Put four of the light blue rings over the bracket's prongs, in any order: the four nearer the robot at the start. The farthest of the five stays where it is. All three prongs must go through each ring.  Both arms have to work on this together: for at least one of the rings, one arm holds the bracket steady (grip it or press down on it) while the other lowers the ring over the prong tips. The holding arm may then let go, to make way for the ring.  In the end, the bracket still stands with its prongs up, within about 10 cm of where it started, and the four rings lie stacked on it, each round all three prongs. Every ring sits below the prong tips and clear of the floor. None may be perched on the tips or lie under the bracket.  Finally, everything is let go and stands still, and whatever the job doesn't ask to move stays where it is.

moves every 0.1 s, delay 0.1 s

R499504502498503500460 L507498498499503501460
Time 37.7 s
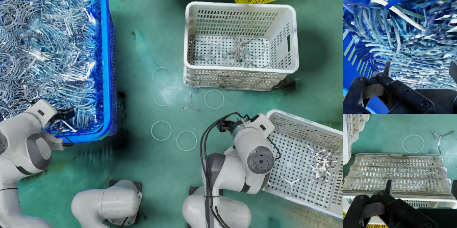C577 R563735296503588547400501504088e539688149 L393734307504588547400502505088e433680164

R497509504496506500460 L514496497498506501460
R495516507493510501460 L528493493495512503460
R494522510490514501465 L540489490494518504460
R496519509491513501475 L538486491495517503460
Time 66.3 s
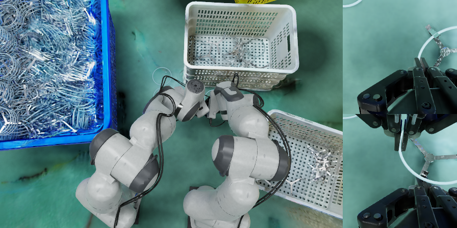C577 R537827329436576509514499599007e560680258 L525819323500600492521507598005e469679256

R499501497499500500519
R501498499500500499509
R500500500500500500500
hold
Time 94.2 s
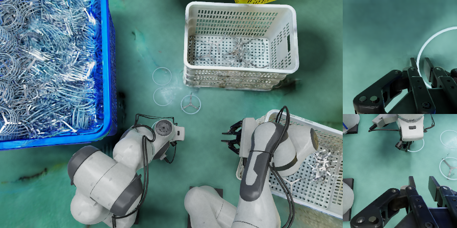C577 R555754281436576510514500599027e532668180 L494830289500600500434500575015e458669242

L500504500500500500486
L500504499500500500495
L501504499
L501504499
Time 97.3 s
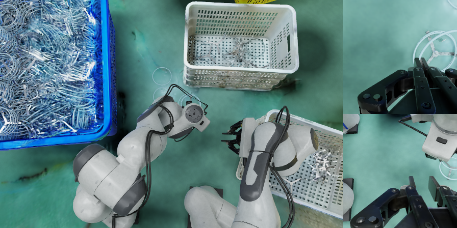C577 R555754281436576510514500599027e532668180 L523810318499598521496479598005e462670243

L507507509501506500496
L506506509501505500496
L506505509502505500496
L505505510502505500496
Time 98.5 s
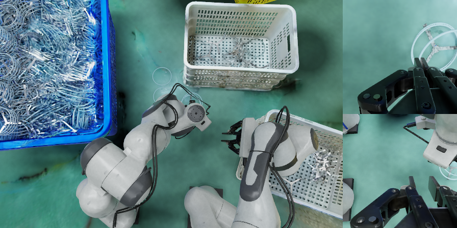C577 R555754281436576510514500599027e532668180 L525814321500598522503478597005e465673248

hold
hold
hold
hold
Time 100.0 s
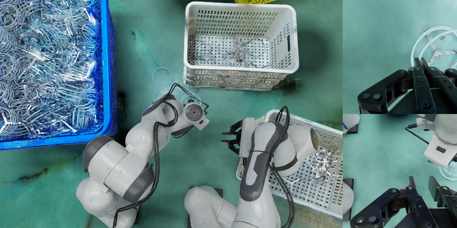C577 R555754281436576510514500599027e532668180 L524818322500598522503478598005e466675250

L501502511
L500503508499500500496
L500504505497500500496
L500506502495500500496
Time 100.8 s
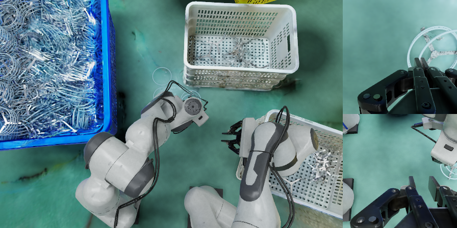C577 R555754281436576510514500599027e532668180 L524820325501599517504483598005e466676254

L502515495488500502496
L502514496488500502496
L503510497491500501496
L503509497492500501496
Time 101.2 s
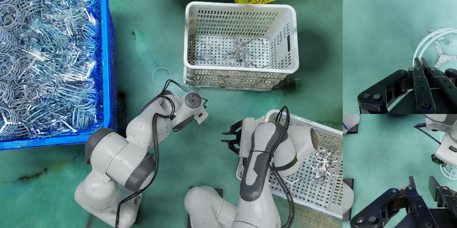C577 R555754281436576510514500599027e532668180 L523823324500600509504491600005e466678257

L503509496493500501496
L503510495492499501496
L503508496493499500496
L502506496495499500496
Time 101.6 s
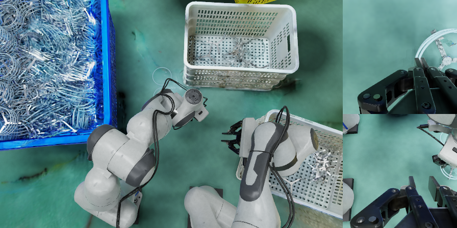C577 R555754281436576510514500599027e532668180 L524826324500600503504497600005e466680260

L502503497496500500496
L501501496497500501496
L502500495
L502500495
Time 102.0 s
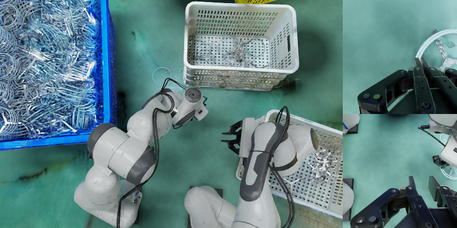C577 R555754281436576510514500599027e532668180 L524826324500600502504498600005e466681261

L502500496
L501500498
hold
hold
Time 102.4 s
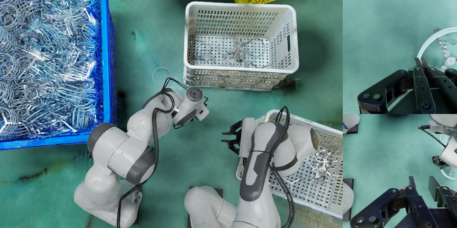C577 R555754281436576510514500599027e532668180 L524826324500600500504500600005e466681261

hold
hold
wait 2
L500500500500500500514
L500500500500500500514
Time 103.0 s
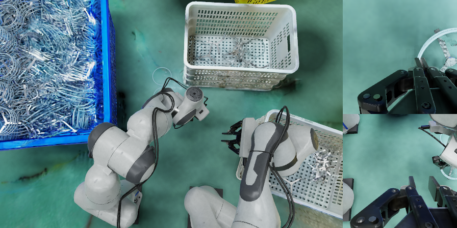C577 R555754281436576510514500599027e532668180 L524826323500600500504500600006e466681261

L500500500500500500513
hold
hold
hold
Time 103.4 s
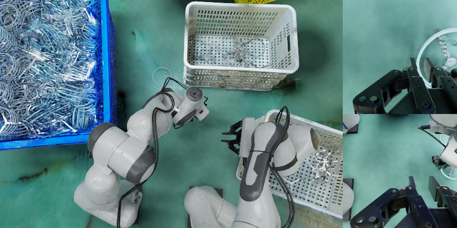C577 R555754281436576510514500599027e532668180 L524826323500600500503500600019e465681261

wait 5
L500492499
L500484498
L499464496
L497445495
L482442500501495500500
L468448505502489500500
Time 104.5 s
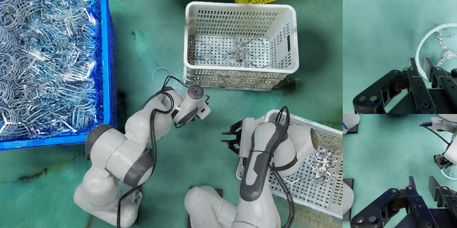C577 R555754281436576510514500599027e532668180 L526817324500600499502501600019e463678258

L465464504501489501500
L457483505501486501500
L454497507501484501500
L458503506501484501500
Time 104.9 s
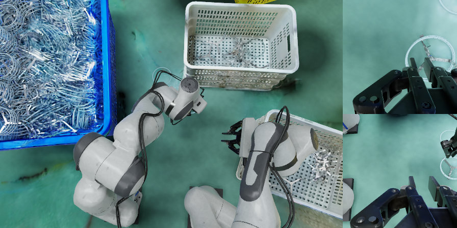C577 R555754281436576510514500599027e532668180 L516809328500600499489501599019e459674253

L457506509501483501500
L457506512502481500500
L462504512503483500500
L464512512503484499500
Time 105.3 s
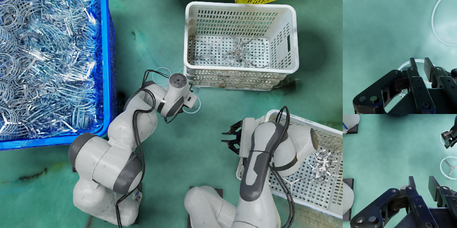C577 R555754281436576510514500599027e532668180 L504812331499600497473503596019e456674254

L468518511503485499500
L472522509503486499500
L478522508503489500500
L486522505503492500500
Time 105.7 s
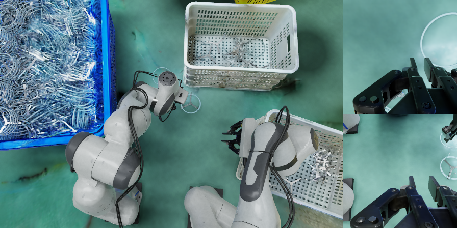C577 R555754281436576510514500599027e532668180 L495817334500600498461502592019e455675256

L492521504503494500500
L495519502503496500500
L496516502502497500500
L496514503503498500500
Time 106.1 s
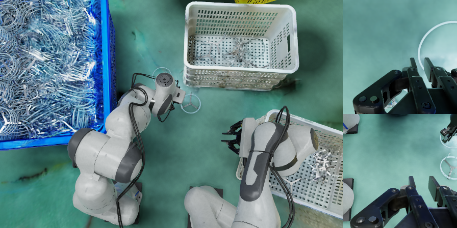C577 R555754281436576510514500599026e532668180 L494822335500600497458502591019e455677259

L496512504503498500500
L496511504503498500500
L495511504503498500500
L496510504503498501500
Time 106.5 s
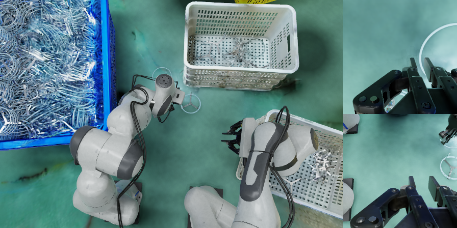C577 R555754281436576510514500599026e532668180 L494825335500600497457503590019e456678261

L496507504503498501500
L497504504503498501500
L497502505503499501500
L498501505503499501500
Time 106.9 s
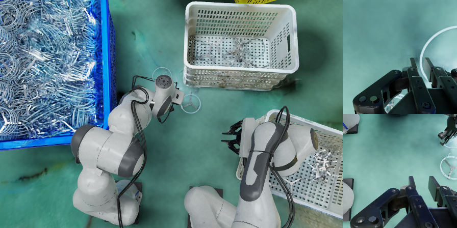C577 R555754281436576510514500599026e532668180 L493827334500600497456503590019e456679262

L498501505503499501500
L498501504503500501500
L499501502
hold
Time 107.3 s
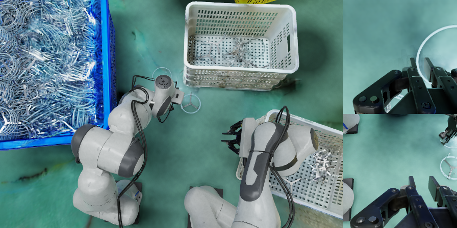C577 R555754281436576510514500599026e532668180 L493827336500600499456500590019e456679262

hold
L499500498
L498500498
L498499498
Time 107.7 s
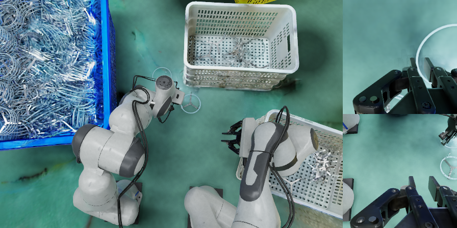C577 R555754281436576510514500599026e532668180 L493827336499600500456500590019e457679262

L499499499
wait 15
L499503499
L500506500
L500506501
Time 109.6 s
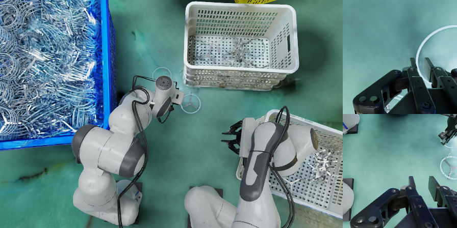C577 R555754281436576510514500599026e532668180 L493827336499600500456500590019e457679262

L500507502
L501507503
L501509503
L501510503
L501511503
L501512504
L501513504
L501513504
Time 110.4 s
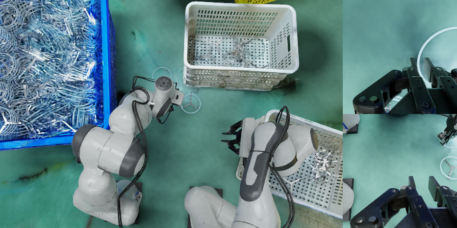C577 R555754281436576510514500599026e532668180 L492828335499600500456500590019e457679263

L501513504
L501513505
L501513505
L501514505
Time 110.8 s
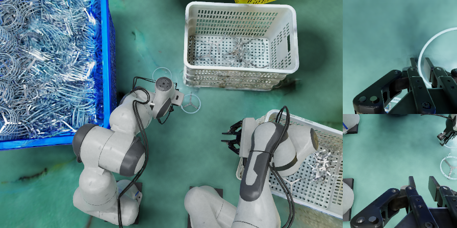C577 R555754281436576510514500599026e532668180 L492829335499600500456500590019e457680263

L501514505
L501514505
L501514506
L501514506
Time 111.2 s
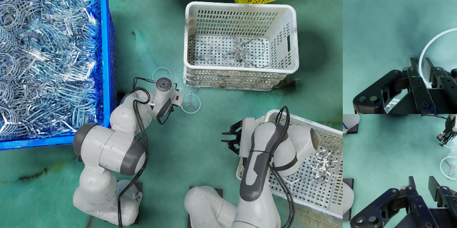C577 R555754281436576510514500599026e532668180 L493830335500600500457500590019e457680264

L501516506
L501517505
L501518505
L500519505
L500520505
L500500500
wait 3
L500502500
L500504500
L500504500500500500482
L500504500500500500482
L500504500500500500485
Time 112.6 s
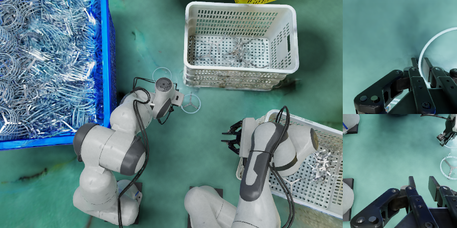C577 R555754281436576510514500599026e532668180 L493830335500600500457500590010e457680264

L500504500500500500495
L500504500
L500504500
L500504500
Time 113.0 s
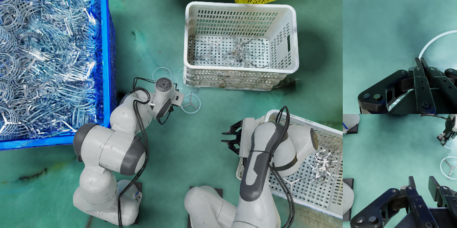C577 R555754281436576510514500599026e532668180 L493830335500600500457500590004e457679263

L500504500
L500504500
L500504500
L500504500
L500496500
L500488500
L501468500
L502447499500501500497
L512433494502506501497
L523426487503510502497
L533441479505516503497
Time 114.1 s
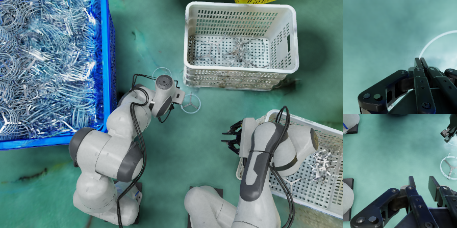C577 R555754281436576510514500599026e532668180 L496817336499600503459497591004e456675257

L538458474506519503497
L530477476505515503497
L530490478505515503497
L532497481506516502497
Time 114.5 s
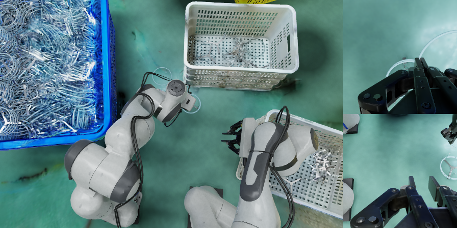C577 R555754281436576510514500599026e532668180 L506808331498600509475491596004e456671248

L527498487506513501497
L529499487506513501497
L528499489506513501497
L528499490506512500497
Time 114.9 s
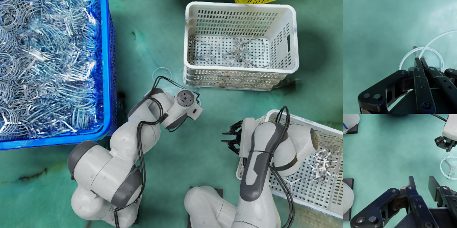C577 R555754281436576510514500599026e532668180 L515808326498599516492484598004e458670246

L524499492505509500497
L519503494503506499497
L514507497502504499497
L511510499502503499497
